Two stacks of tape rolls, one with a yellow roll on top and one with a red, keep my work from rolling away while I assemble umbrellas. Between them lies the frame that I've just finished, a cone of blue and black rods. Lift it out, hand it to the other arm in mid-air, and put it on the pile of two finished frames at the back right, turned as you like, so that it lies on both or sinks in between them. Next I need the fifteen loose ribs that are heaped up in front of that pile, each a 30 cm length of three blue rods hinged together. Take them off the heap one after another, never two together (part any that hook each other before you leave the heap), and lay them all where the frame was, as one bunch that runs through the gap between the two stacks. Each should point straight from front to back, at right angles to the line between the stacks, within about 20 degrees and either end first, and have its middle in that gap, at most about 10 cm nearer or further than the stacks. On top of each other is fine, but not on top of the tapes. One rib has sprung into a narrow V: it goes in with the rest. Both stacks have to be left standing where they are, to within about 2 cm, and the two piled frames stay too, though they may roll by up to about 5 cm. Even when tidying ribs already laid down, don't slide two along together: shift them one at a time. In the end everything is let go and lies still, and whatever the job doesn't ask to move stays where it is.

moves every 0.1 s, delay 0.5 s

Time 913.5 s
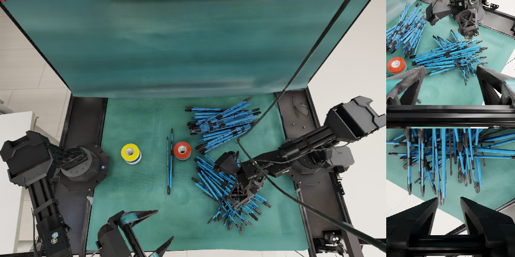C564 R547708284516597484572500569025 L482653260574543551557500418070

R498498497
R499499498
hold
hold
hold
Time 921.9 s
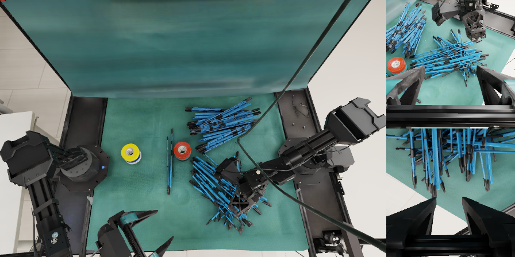C564 R547707280513598485572501569030 L482653260574543551557500418070

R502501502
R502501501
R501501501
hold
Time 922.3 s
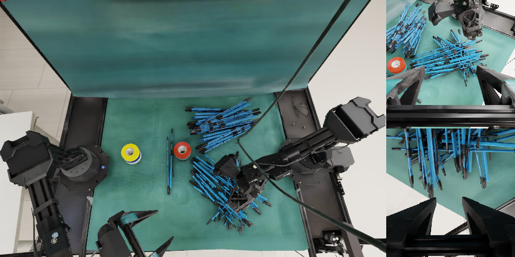C564 R547707281515597484573500569030 L482653260574543551557500418070

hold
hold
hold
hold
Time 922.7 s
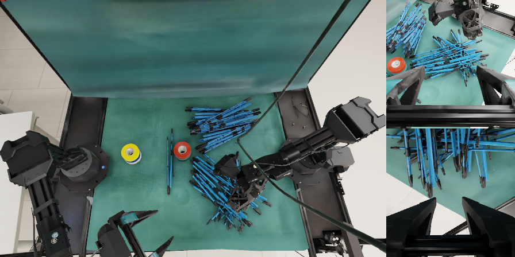C564 R547707281516597483573500569030 L482653260574543551557500418070

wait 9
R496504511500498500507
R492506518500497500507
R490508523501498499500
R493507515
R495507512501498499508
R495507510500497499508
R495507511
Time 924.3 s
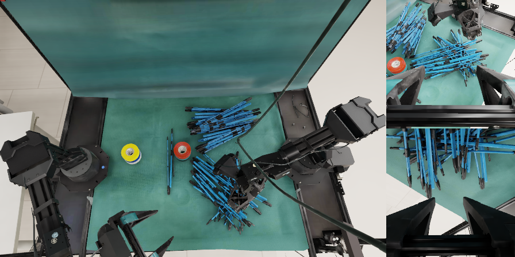C564 R546707284516597483571501570036 L482653260574543551557500418070

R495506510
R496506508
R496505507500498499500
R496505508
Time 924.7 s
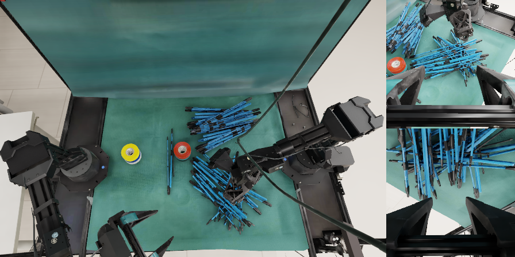C564 R544709289516597484569501572043 L482653260574543551557500418070

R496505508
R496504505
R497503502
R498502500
